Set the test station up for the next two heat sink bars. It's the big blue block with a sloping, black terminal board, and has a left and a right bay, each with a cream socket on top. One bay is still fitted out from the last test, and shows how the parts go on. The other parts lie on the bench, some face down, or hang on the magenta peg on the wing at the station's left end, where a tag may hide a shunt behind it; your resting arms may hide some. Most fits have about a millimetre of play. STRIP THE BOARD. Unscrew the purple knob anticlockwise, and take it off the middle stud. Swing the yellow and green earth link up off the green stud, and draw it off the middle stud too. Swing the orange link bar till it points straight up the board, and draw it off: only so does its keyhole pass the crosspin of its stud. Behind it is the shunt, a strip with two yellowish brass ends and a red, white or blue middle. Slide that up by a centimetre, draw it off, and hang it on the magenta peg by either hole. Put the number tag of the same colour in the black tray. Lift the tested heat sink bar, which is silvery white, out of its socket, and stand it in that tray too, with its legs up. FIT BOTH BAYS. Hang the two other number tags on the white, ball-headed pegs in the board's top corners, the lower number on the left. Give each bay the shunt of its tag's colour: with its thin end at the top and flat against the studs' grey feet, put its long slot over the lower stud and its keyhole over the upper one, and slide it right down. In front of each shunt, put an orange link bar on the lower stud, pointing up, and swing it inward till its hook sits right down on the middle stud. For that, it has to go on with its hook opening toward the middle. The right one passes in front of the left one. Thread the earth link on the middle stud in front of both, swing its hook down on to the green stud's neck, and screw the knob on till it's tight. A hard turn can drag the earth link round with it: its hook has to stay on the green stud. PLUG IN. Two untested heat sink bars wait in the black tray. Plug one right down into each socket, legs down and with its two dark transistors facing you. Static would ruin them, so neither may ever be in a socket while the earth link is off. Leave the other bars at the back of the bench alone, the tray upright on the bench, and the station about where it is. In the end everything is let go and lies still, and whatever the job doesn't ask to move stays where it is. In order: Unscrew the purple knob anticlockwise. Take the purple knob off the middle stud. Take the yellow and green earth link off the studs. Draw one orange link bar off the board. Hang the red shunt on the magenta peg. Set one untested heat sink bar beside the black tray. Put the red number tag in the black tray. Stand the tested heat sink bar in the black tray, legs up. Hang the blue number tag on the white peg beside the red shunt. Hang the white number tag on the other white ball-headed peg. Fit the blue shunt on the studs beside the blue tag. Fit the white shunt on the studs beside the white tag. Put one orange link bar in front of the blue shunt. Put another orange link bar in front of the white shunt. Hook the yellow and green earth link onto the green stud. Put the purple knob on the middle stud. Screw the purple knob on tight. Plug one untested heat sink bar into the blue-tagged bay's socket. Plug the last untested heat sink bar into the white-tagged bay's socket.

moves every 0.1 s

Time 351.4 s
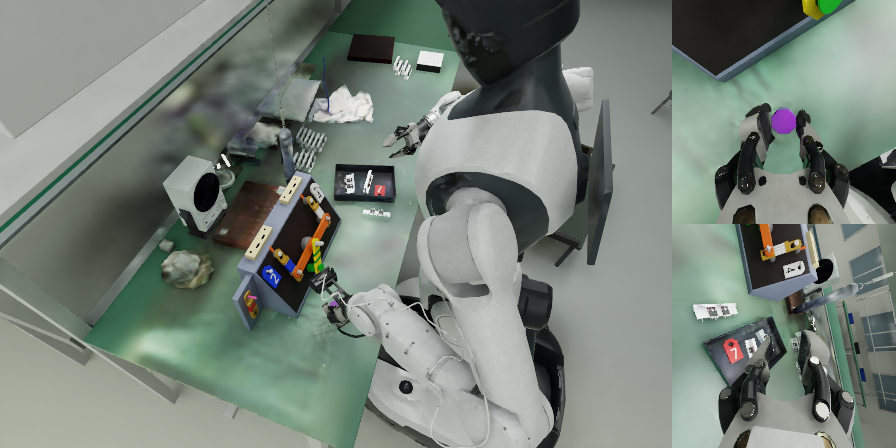C552 R537702479416534458450423539036e658647478 L496745366463582543575500566032e567668280

L499482500
L499482501503505505490
L500485501506510510490
L503488499506512512490
